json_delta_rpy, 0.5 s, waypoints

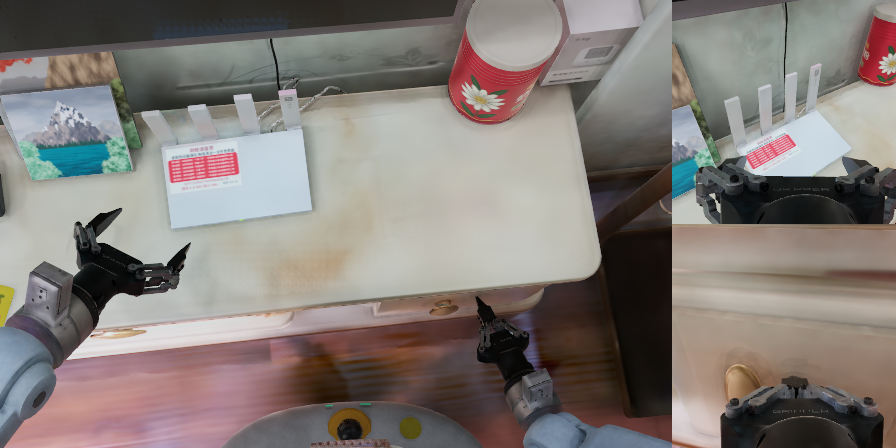R 340 -248 182, 85 25 -46, 28 -96 0, 0. L 401 237 558, 68 -39 -62, -50 -87 0, 103. Camera 122 14 1558, 26 -1 -97, -5 -100 0

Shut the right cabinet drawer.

{"right": {"position": {"x": 12.1, "y": 1.4, "z": 0.0}, "rotation": {"roll": 0.1, "pitch": -0.1, "yaw": 0.0}}, "left": {"position": {"x": 0.4, "y": -0.2, "z": -0.5}, "rotation": {"roll": -0.1, "pitch": 0.0, "yaw": 0.0}}}
